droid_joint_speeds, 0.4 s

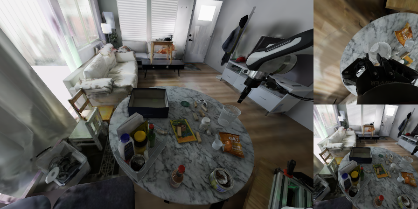R joints -11 17 -37 -112 17 122 -62, 417 -411 197, -2 8 -100, -7 99 8, 36. Camera 379 434 601, 57 -54 -63, -66 -75 5

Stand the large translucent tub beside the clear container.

[-0.03, 0.07, 0.02, 0.02, 0.05, 0.03, -0.04, 0.59]
